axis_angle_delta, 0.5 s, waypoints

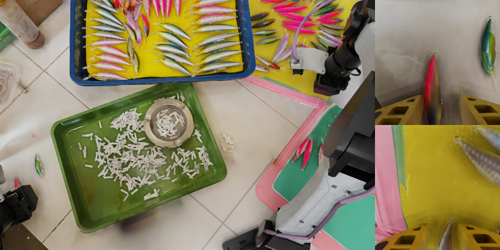R 282 -432 12, -1 1 -100, 78 -63 -2, 27. L 308 326 9, 43 -16 -89, -1 -99 17, 34. Camera 144 -16 768, 21 -9 -97, -39 -92 0

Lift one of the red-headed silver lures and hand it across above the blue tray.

right position: 0.0 -0.1 -0.4; rotation: -0.47 -0.06 -0.88 1.1; gripper: 0.0
left position: -0.6 -0.2 1.1; rotation: -0.91 0.37 0.17 2.5; gripper: 3.4
